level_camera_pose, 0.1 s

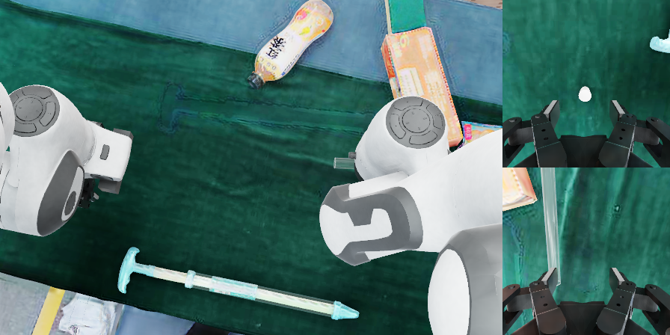R 192 1023 227, 0 100 0, -5 0 -100, 62. L -261 1025 241, 0 100 -1, -20 -1 -98, 60. Camera 1105, 0 97 24, 100 0 0
R548756307500600500495500400062 L435756310500600499480499402060

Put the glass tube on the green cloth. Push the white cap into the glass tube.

R550760315500600500495500400056 L435761310500600500480500402044
